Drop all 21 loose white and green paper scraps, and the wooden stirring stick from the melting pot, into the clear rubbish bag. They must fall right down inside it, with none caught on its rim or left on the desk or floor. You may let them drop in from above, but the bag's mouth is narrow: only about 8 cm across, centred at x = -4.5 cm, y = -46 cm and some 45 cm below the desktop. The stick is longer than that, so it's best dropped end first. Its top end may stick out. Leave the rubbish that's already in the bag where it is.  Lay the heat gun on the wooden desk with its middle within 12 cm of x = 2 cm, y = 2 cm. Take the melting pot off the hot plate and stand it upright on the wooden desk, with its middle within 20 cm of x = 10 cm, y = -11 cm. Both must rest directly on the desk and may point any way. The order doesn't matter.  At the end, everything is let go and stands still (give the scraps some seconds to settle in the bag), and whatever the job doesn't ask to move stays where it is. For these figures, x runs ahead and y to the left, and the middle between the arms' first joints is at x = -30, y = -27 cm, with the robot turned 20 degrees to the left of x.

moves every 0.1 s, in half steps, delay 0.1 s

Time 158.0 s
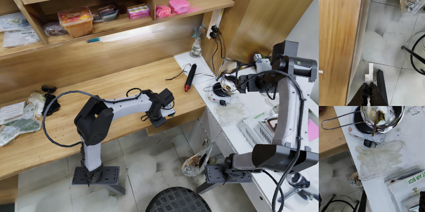C557 R592639361501589545600499500094 L502704352512599510552503414005

L705480454510514459500
L708490453509514457500
L708502453511514457500
L709510455511516455500
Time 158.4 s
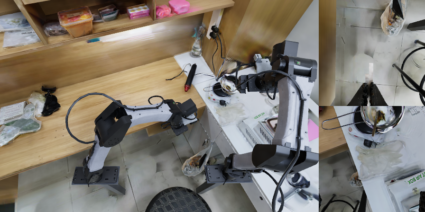C557 R592639361501589545600499500094 L533708343525596513540501409005

L698508459511514455500
L687502463513514458500
L656486475512510462500
L635474481510506463500
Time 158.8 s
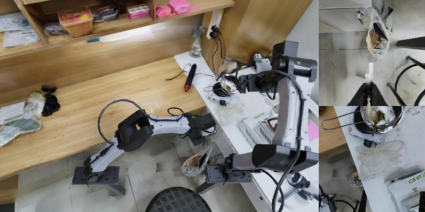C557 R592639361501589545600499500094 L557718334536592512531501405006

L595462493508502469500
L571458500508500473500
L554456505505498476500
L548456504504498478500
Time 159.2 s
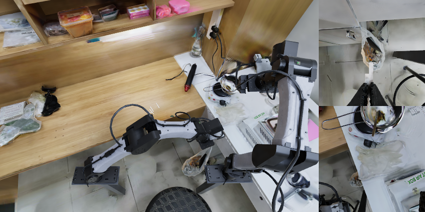C557 R592639361501589545600499500094 L564719333540591513529501404006

L546456503504498478500
L542456503504498478500
L542458503504498478500
L542458503504498480500
